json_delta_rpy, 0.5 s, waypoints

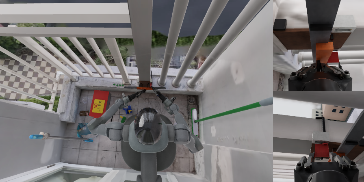R 441 -29 346, 72 69 -8, 3 -15 -99, 39. L 423 34 291, 48 -88 0, 0 0 100, 10. Camera -11 6 1834, 26 7 -96, 4 -100 -7

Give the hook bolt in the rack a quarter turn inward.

{"right": {"position": {"x": 8.2, "y": -1.4, "z": 0.3}, "rotation": {"roll": -4.0, "pitch": 0.3, "yaw": -1.1}, "grip": 0.00}, "left": {"position": {"x": 0.4, "y": 0.0, "z": 0.2}, "rotation": {"roll": 0.0, "pitch": -0.1, "yaw": 0.2}, "grip": 0.00}}
